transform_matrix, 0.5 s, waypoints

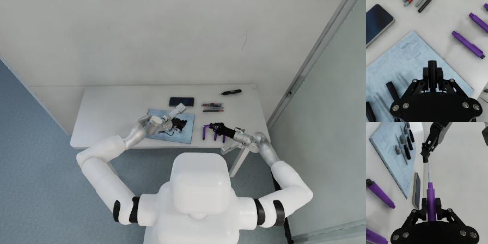R 511 -111 107, 45 89 -9, 14 3 99, 14. L 538 53 93, 50 -57 -65, -76 -65 -1, 14. Camera -152 49 1179, 54 0 -84, 2 -100 1
right matrix: -0.881 0.141 0.452 0.511 0.459 0.026 0.888 -0.111 0.114 0.990 -0.088 0.107; gripper: 0.014
left matrix: 0.416 -0.759 0.501 0.538 -0.496 -0.651 -0.575 0.053 0.762 -0.009 -0.647 0.093; gripper: 0.014

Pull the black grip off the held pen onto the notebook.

right matrix: -0.880 0.142 0.453 0.511 0.461 0.027 0.887 -0.111 0.113 0.990 -0.089 0.107; gripper: 0.000
left matrix: 0.600 -0.359 0.715 0.576 -0.231 -0.933 -0.275 0.063 0.766 0.000 -0.643 0.038; gripper: 0.000
